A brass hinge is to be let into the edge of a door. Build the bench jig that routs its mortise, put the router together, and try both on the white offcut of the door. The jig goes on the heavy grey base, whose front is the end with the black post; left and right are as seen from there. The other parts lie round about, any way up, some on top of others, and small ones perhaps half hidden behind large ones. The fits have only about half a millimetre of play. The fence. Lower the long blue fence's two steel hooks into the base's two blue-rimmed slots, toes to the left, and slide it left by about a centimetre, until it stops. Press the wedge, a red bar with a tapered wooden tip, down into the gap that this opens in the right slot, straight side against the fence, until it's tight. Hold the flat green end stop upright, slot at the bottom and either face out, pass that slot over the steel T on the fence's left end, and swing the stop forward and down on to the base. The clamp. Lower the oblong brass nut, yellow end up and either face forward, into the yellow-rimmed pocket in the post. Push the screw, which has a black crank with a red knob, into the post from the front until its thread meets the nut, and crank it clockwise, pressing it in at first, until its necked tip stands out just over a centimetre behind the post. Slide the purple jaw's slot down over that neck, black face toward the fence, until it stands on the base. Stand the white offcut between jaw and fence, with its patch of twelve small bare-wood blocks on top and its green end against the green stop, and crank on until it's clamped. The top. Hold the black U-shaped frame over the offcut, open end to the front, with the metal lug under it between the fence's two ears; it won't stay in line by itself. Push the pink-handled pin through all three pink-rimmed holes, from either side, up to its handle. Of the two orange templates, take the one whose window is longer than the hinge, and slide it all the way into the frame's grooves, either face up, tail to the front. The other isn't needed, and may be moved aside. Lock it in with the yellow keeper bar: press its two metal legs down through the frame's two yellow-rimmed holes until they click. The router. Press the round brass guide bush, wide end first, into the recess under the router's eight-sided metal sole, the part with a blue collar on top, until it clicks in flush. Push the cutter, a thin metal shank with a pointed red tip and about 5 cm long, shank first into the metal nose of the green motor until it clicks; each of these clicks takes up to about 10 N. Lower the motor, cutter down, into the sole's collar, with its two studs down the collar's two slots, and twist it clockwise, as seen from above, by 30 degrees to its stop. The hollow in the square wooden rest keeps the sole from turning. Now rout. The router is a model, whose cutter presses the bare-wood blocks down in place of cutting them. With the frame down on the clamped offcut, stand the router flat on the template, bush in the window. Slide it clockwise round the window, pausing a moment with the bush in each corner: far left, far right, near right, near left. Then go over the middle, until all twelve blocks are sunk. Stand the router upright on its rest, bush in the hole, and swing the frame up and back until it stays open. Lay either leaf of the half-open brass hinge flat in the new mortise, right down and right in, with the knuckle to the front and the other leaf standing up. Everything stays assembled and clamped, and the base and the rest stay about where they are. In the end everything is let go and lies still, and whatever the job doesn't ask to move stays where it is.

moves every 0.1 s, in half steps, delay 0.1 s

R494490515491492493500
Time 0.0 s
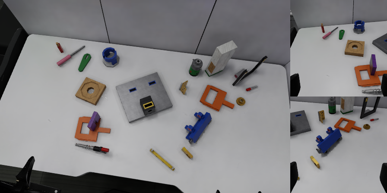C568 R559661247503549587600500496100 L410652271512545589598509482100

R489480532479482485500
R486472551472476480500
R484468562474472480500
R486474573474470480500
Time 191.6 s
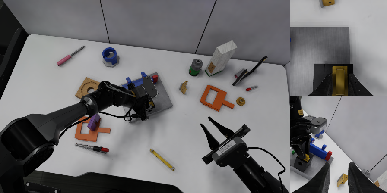C568 R541653294448519584574460555021 L500699324547586519537501407019

L451468472501510508528
L434484460498518512528
L432494455499522516515
L429500451499524516500
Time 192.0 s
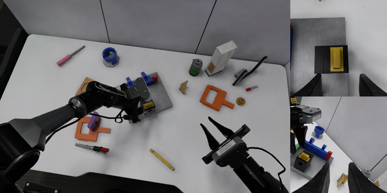C568 R541653294448519584574460555021 L492694319545588517533501406045

L428502447499526516500
L428502445499528516500
L428504443498528514500
L429504441498528514500
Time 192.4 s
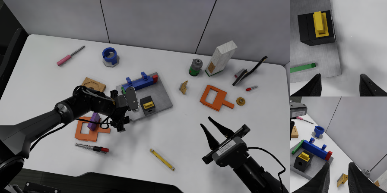C568 R541653294448519584574460555021 L481695311539592510520502402046

L431506441498528512500
L433506438496526513500
L432506434494526511500
L432506434494526511500
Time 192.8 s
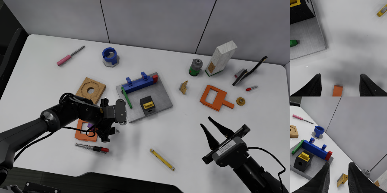C568 R541653294448519584574460555021 L470697302534594504507502400046

L432508434494528511500
L436508434494528511500
L441508439495526509500
L456506453495520507500
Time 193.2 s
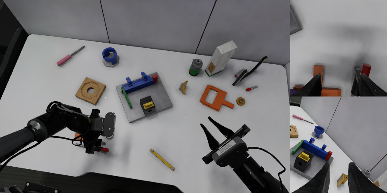C568 R541653294448519584574460555021 L460698292529596496493498400046

L464514469501516506500
L471522483503514506500
L474526488505512507500
L479522497507510505500
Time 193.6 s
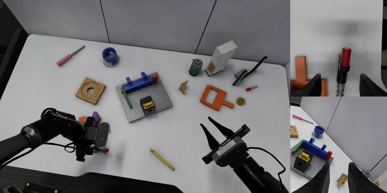C568 R541653294448519584574460555021 L454701286525597492485496401046

L484520499507510505500
L486518498507510503500
L486518498505508503500
L485518496505508503500
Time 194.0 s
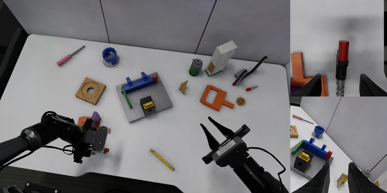C568 R541653294448519584574460555021 L452704286523597495481499402046

L486518498503506506500
L488516498503506504500
L492512499
L493508497
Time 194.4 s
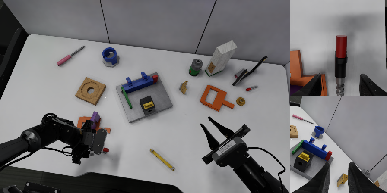C568 R541653294448519584574460555021 L451706285522597496478501402046

L496506499
L496506499
L496504499
L498504498
L498504498
L498502498
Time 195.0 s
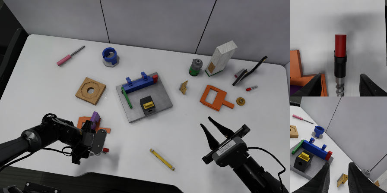C568 R541653294448519584574460555021 L450706285522598496478501403046

hold
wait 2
L504516499
L508530497
L510528496
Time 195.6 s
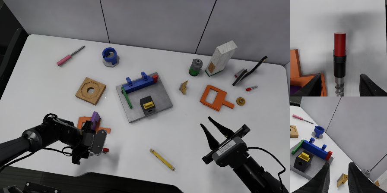C568 R541653294448519584574460555021 L450708285521598496477501403046

L512524498
L512522498
L510522498
L510520496
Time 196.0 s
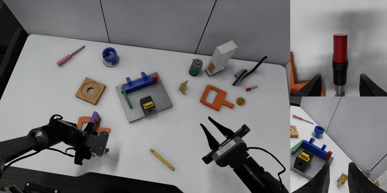C568 R541653294448519584574460555021 L451712285521598496477501403046

L508512497
L508512497
L508514497
L508512497
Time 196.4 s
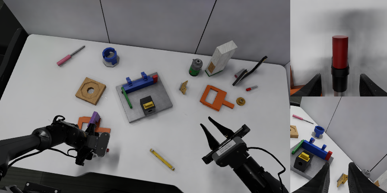C568 R541653294448519584574460555021 L451715285521598496477501403046

L508508499
L508506499
L506504497
L506502497
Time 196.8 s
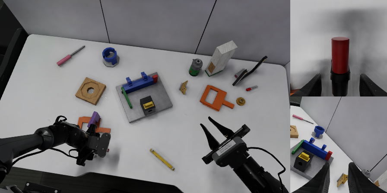C568 R541653294448519584574460555021 L452717285521598496477501403046

L506500497
L506500497
L504500497
hold
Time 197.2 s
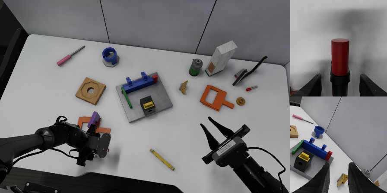C568 R541653294448519584574460555021 L452717285521598496477501403046

L502498500500500500460
L502500500500500500460
L500500500500500500469
L500500500500500500484
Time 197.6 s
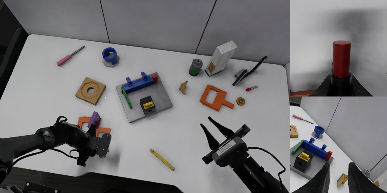C568 R541653294448519584574460555021 L452717285521598496477501403017

L500500500500500500484
L500500500500500500484
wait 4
L502478502
L504458501502500500490
L535440514515502493490
L565432526528504487490
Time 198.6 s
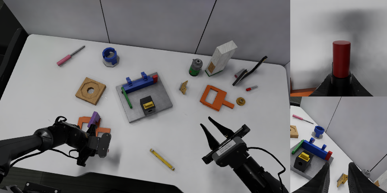C568 R541653294448519584574460555021 L453714285521598497477502403017

L582434529533506480490
L586438526533504476490
L580444527531504477490
L593436521532504472490
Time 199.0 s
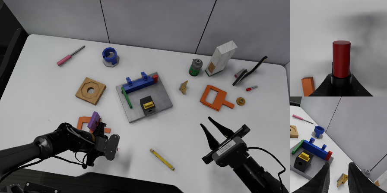C568 R541653294448519584574460555021 L464706287529595509474517405017

L606426515533508468490
L616416503534510460490
L619410494533512456490
L618404480529512455490
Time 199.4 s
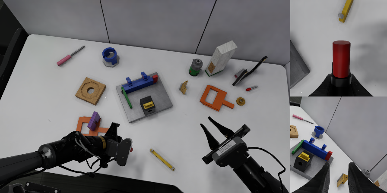C568 R541653294448519584574460555021 L480698286544587521473536411017

L617398470525512453490
L607406472523516456490
L598416477523518458490
L571436488519512468490
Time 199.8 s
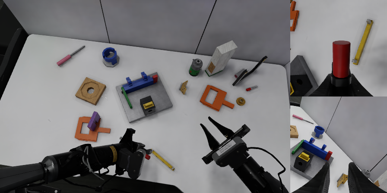C568 R541653294448519584574460555021 L497687281563573526474552419017

L555470515525514482490
L547502541535516490490
L545520553542520495490
L544524559546522496490
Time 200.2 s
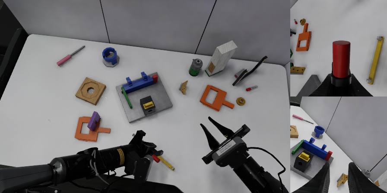C568 R541653294448519584574460555021 L505686282571565528470564429017

L542524556546524496490
L541526552546526496490
L538530546546528494490
L538532542544528495490
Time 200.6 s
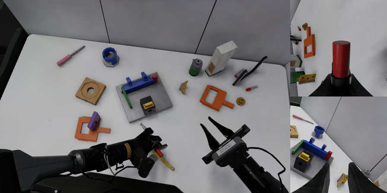C568 R541653294448519584574460555021 L510695289574559532460577449017

L529512530532520495490
L525508526527518493490
L520508525525516492490
L522512523525518492490
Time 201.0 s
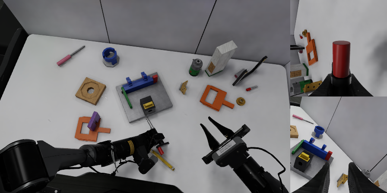C568 R541653294448519584574460555021 L513702293577555532455583467018

L517508519521514492490
L514500522515510493490
L512492522511506492490
L510490523509504492490
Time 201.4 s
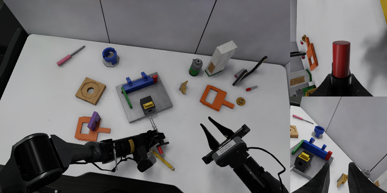C568 R541653294448519584574460555021 L513706295579552531452585478018

L508490523507504493490
L508492521507502493490
L508492521507502493490
L509488517505502493490
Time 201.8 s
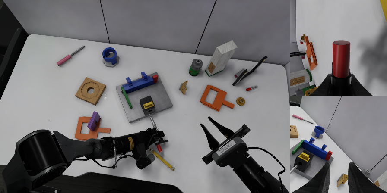C568 R541653294448519584574460555021 L513708297580552530452586480018

L509484515505502493490
L510480511505502493490
L510480511505500493490
L510480511503500493490
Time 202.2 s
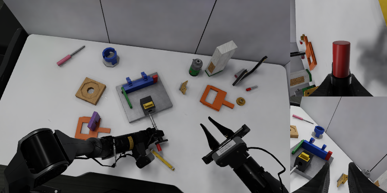C568 R541653294448519584574460555021 L513709297580552530452586481018

L510480511503500493490
L508484509503500493490
L507488505
L505492503
